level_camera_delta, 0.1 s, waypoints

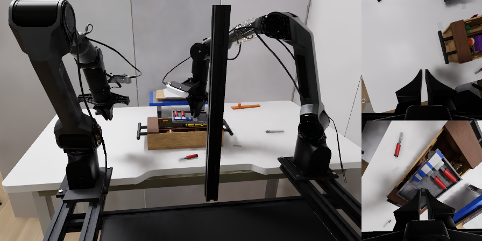R 52 364 894, -7 100 5, -75 -9 65, 11. L -239 345 822, 5 94 34, 99 0 -14, 6. Camera 475, 0 40 92, 100 0 0

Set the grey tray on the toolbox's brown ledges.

R497515501498498497489 L500500500500500500499
